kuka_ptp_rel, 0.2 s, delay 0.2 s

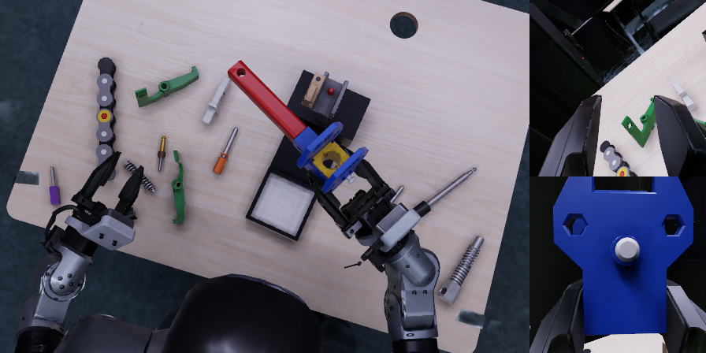R joints -18 -20 18 -4 37 -21 44, 271 -14 327, 43 81 40, 89 -46 -2, 40. L joints 24 25 16 3 9 -45 -8, 208 243 191, 98 -18 -7, -19 -76 -62, 34. Camera 112 11 1082, 16 5 -99, 32 -95 0

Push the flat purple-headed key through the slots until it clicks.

R: GRIP(0.0)
L: PTP_REL {A1 1.31, A2 -2.37, A3 0.84, A4 -0.37, A5 -3.98, A6 4.83, A7 -1.95}
L: GRIP(34.8)
